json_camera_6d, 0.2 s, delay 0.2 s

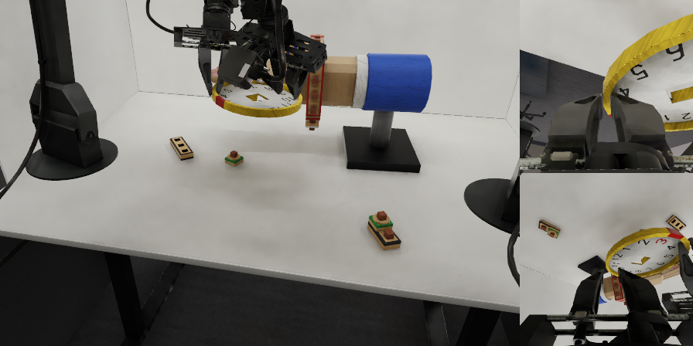R 47 -148 702, 19 57 80, -79 -39 47, 27. L -83 -159 754, -3 100 2, 98 2 17, 6. Camera 476, 0 -86 -52
{"right": {"position": [0.047, -0.148, 0.702], "rotation": [-0.582, 0.724, -0.371, -0.790, -0.394, 0.470], "gripper": 0.027}, "left": {"position": [-0.083, -0.159, 0.754], "rotation": [-0.173, -0.020, 0.985, 0.985, 0.023, 0.174], "gripper": 0.006}}

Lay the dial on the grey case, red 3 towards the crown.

{"right": {"position": [0.055, -0.131, 0.720], "rotation": [-0.575, 0.733, -0.364, -0.790, -0.380, 0.481], "gripper": 0.029}, "left": {"position": [-0.083, -0.159, 0.754], "rotation": [-0.172, -0.022, 0.985, 0.985, 0.022, 0.173], "gripper": 0.000}}
